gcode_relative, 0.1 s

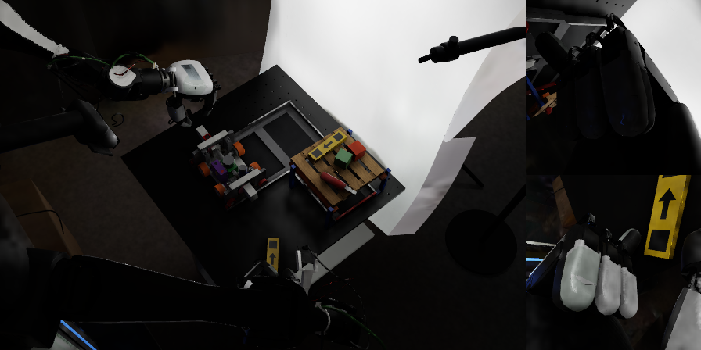R 310 -239 16, 34 37 -86, 72 -69 -1, 43, tips 36 105 71, 37 37 77, 23 74 6, 39 72 -7, 54 70 -20. L 413 156 92, -4 -57 -82, 100 -9 2, 32, tips 36 -103 74, 36 -45 77, 19 -74 13, 34 -73 -1, 48 -73 -14. Camera 27 -540 1142, 33 39 -86, 76 -65 0

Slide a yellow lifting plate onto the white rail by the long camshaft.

T1 G91 G1 X-0.1 Y0.0 Z-0.7 A0.2 B-0.1 C0.1 S0.0
T1 M100 (thumb) 0.1 -2.0 -0.4
T1 M100 (index) 0.0 2.0 -0.6
T2 G91 G1 X0.0 Y0.0 Z0.0 A0.0 B0.0 C0.0 S37.2
